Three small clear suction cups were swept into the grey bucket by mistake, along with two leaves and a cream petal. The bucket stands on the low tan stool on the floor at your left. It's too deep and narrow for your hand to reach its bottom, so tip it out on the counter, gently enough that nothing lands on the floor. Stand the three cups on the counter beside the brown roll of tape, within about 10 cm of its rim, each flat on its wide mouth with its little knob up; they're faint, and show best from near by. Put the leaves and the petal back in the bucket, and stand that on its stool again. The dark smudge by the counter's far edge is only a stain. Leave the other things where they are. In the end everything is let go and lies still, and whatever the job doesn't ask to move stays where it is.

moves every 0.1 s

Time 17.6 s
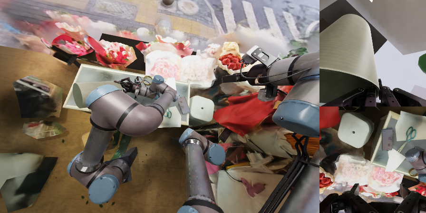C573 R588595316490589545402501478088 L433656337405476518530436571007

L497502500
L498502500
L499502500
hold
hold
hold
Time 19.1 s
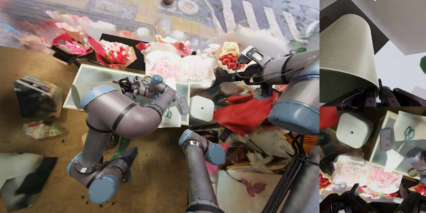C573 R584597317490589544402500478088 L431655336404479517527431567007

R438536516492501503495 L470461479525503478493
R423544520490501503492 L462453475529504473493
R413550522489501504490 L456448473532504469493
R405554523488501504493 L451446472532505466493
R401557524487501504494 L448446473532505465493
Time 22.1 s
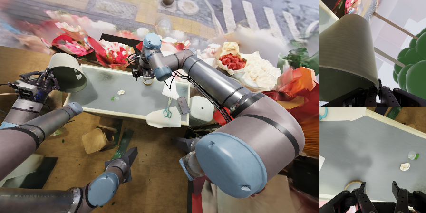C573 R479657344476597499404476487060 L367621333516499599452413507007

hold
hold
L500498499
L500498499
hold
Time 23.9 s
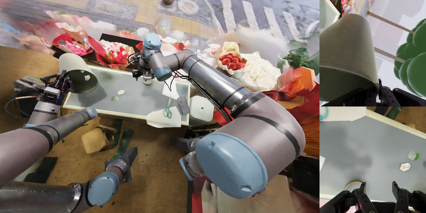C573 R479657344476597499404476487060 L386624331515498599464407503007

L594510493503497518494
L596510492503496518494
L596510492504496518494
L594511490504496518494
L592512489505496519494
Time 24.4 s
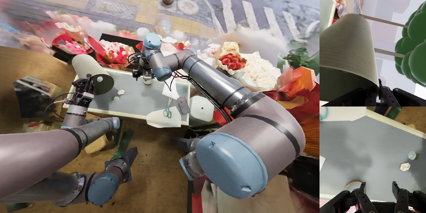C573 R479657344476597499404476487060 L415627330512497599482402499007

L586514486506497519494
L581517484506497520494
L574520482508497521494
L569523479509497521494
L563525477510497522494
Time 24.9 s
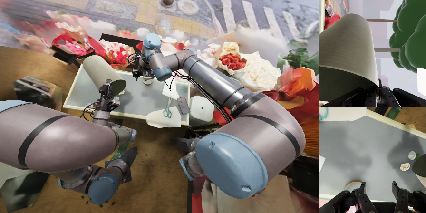C573 R479657344476597499404476487060 L439632325510491599503400491007

L560526476511497522494
L556527475511497522494
L554527475511498522494
L549526476511498521494
L545525477511498520494
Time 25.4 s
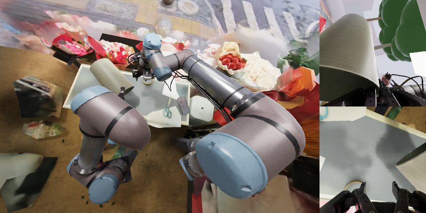C573 R479657344476597499404476487060 L456640318510482598526406480007

L539523479510498519494
L533521481510497518494
L527519483510497516494
L523518484509497515494
L519516486509498514494
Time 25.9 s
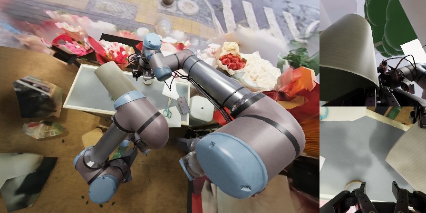C573 R479657344476597499404476487060 L466646313511473596543414471007

L516515487509498513494
L513514489508498512494
L511513490508498512494
L508512492507498511494
L505512493506498510494
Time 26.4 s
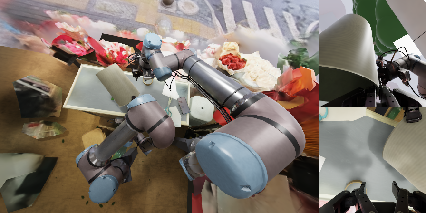C573 R479657344476597499404476487060 L470649310513467593554423465007

L503511494505498509494
L502510495505498508494
L501510495505498507494
L501509496505498507494
L500509496505498507494
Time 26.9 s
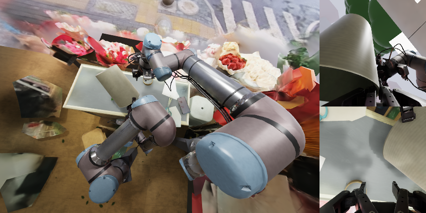C573 R479657344476597499404476487060 L470652308514463592560430462007

L500509496505498507494
L500510496505498507494
L500510496504498507494
L500510496504499507494
L499509496504499507494
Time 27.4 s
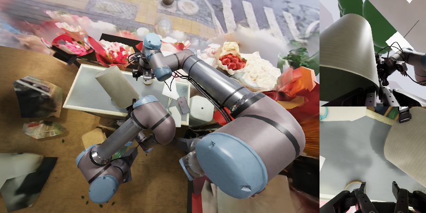C573 R479657344476597499404476487060 L470655307515459590566436460007

L499509496505499507494
L499509496505498507494
L499509497505498507494
L500509497504498507494
L500508497504498506494
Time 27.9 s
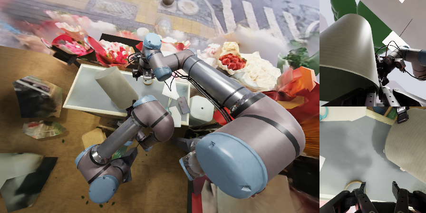C573 R479657344476597499404476487060 L469657306516456588571443459007

L500507497503499505494
L500505498502499504494
L500504498502500503494
L500503499
L500502499
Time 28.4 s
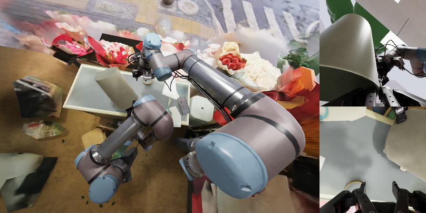C573 R479657344476597499404476487060 L469659305517454587573446458007

hold
hold
hold
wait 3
L499498502499500499494
L497496503498500498494
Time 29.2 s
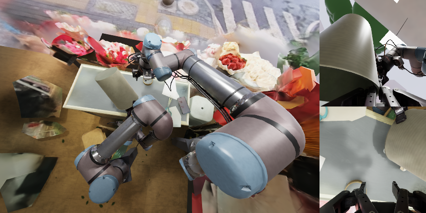C573 R479657344476597499404476487060 L469659305517454587573447457007

L492490505495501494494
L488483508493502491494
L481475512490503485494
L476468515487504481494
L467462519484505476494
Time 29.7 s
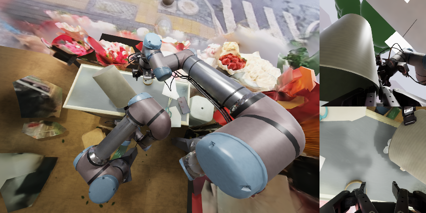C573 R479657344476597499404476487060 L465654308515460590566436460007

L461457521482506473494
L453456523481507471494
L447456524481507469494
L438458526482507468494
L432460527482507467494
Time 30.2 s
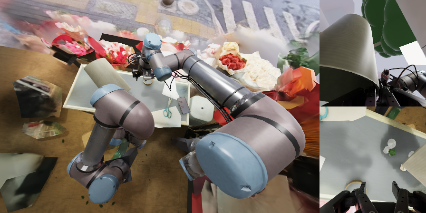C573 R479657344476597499404476487060 L452641315512474596541413471007

L425462528483507467494
L420464528483507466494
L416467526484507467494
L413469524485507467494
L410472521487506469494
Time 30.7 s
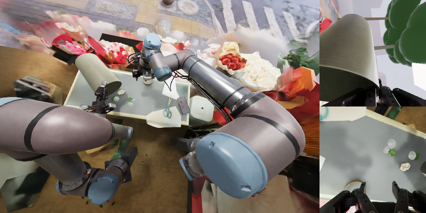C573 R479657344476597499404476487060 L428632324512487598507401486007

L408474518488505470494
L405477515490505472494
L403479512491504474494
L401482510492504475494
L400483508493503476494
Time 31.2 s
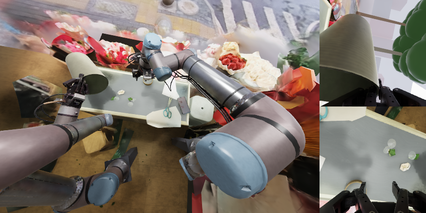C573 R479657344476597499404476487060 L400626330515494599478402497007

L404484507493503477494
L408486506494503479494
L420489506494503481494
L430491505495502484495
L447493504496502488495
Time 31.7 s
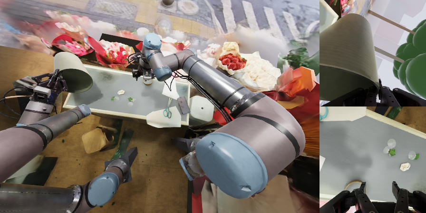C573 R479657344476597499404476487060 L375622332517497599458409504006

L460494503497501491495
L475496501499501494495
L485497501499500496495
L492498500
L496499500
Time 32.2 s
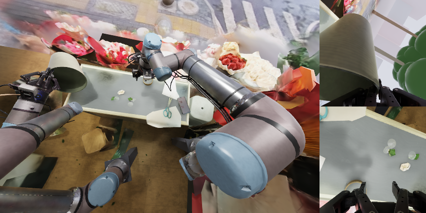C573 R479657344476597499404476487060 L367621332517498598453412506006

L498499500
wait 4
R497503496500500499500
R494506492
R486514480500500496493
R479523468500500493493
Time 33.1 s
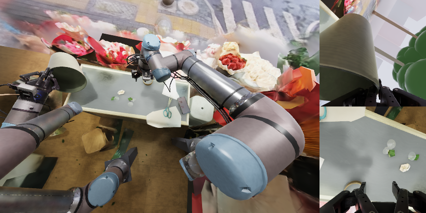C573 R477658342477597499404477487060 L366621332517498599452413506006

R469533453500500490484
R462541442500500488484
R456546434500500486482
R453549429501500486483
R456547432501500486483
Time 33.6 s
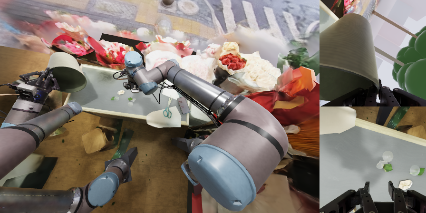C573 R466670326489599499402489487040 L366621332517498599452412506006

R459544436501500487484
R468535449501500490491
R475527461501500492492
R483517475500500495500
R490510485500500497500
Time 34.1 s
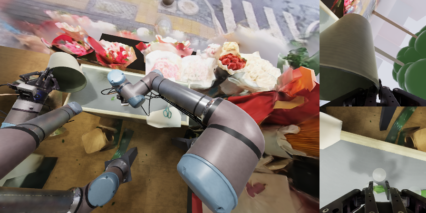C573 R457679311499600500401499487028 L366621332517498599452412506006

R495506492
R498503496
R499502498
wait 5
R500503500
R500507500
R500517500
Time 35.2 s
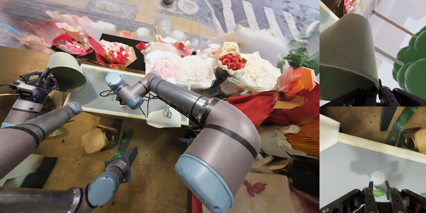C573 R456681310500600500401500487028 L367621332517498599452412506006

R501526499
R501531498
R501532498
R501526499
R501520499
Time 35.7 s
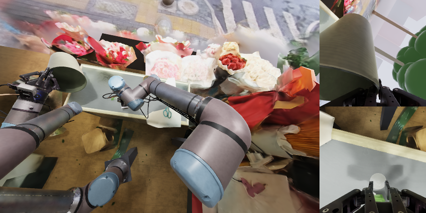C573 R456689309500600500401500487028 L367621332517498599452412506006

R501513499
R501508499
R501504499500500500472
R501502499500500500472
R501501499500500500472
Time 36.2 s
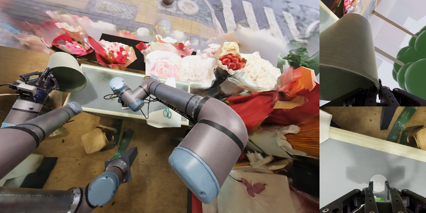C573 R456692309500600500401500487021 L367621332517498599452412506006

hold
R500500500500500500486
hold
R500495500
R500491500
R500483500
R500476500
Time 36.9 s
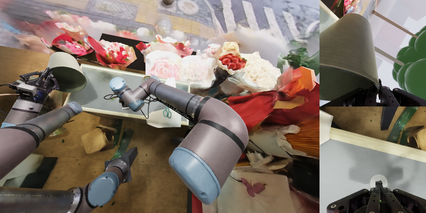C573 R456691309500600500401500487001 L367621332517498599452412506006

R499474501
R499476501
R499482501
R499487501
R499491501
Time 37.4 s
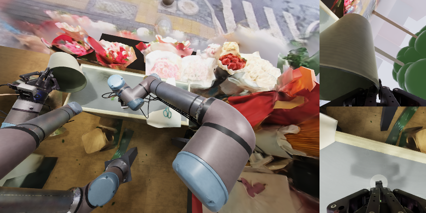C573 R456686309500600500401500487001 L367621332517498599452412506006

R499494501
R499495501
R499497501
hold
hold
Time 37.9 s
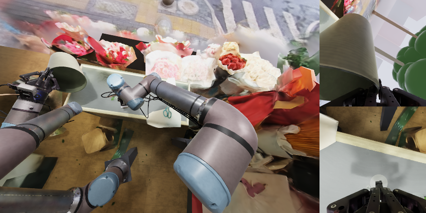C573 R456684309500600500401500487001 L367621332517498599452412506006

hold
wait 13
R505497504
R510494509
R526491522
R541488534
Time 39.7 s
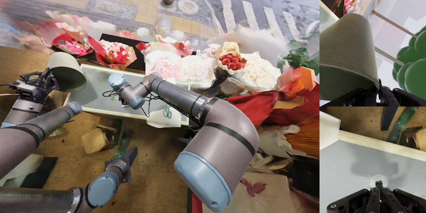C573 R459684311500600500401500487001 L367621332517498599452412506006

R559490549
R573493560
R581499567
R585503571
R578511564
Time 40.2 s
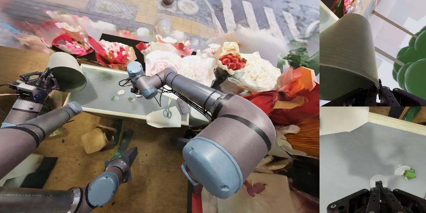C573 R479683329500600499401500487001 L367621332517498599452412506006

R569518557
R552523542
R536526530
R522523518
R512518510
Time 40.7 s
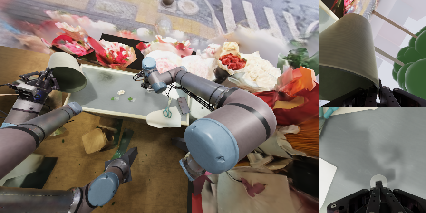C573 R494689341500600500401500487001 L367621332517498599452412506006

R506512505
R503507503
R502504502500500500529
R501501501500500500529
R500500501500500500529
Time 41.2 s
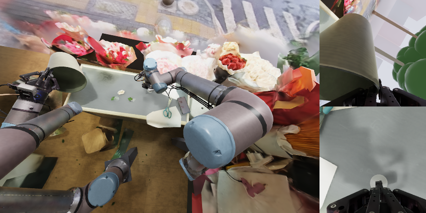C573 R496691342500600500401500487007 L367621332517498599452412506006

R500500500500500500529
R500500500500500500516
hold
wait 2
R500496500
R500492500
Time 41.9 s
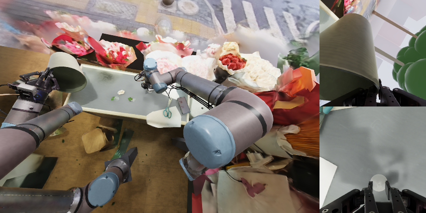C573 R496691342500600500401500487030 L367621332517498599452412506006

R499481500
R497470500
R485462497
R474458493
R451461485
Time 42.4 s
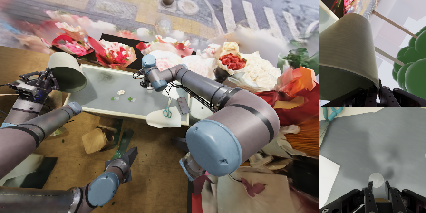C573 R493684341500600499401500487030 L367621332517498599452412506006

R433466479
R416474474
R405481470
R399489467
R395494466
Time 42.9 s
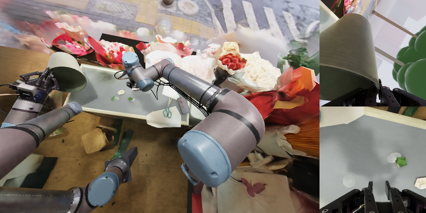C573 R469676334500600500401500487030 L367621332517498599452412506006

R394501465
R393506464
R400509466
R407511468
R426509474
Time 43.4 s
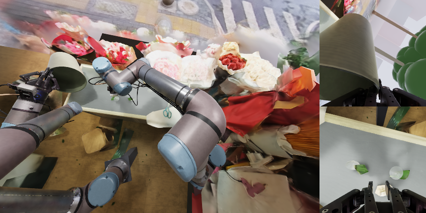C573 R439678324500600500401500487030 L367621332517498599452412506006

R442508480
R462505486
R477503492
R487501495
R493500497
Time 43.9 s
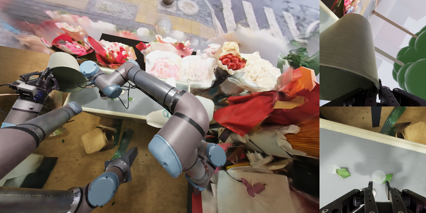C573 R428680321500600500401500487030 L367621332517498599452412506006

R496500498
R498500499
hold
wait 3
R501503500
R501507500
